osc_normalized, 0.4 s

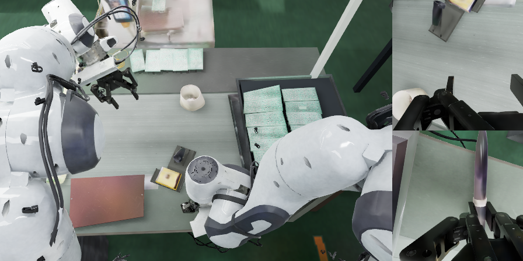R 242 32 17, -1 0 -100, -33 94 0, 17. L 550 277 187, -31 -40 -86, -25 91 -33, 72. Camera 9 53 951, 49 0 -87, -1 -100 0

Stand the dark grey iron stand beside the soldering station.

[0.002, 0.000, 0.042, 0.001, 0.000, -0.008, 1.00, -0.063, -0.080, -0.033, 0.038, -0.055, -0.058, -0.64]
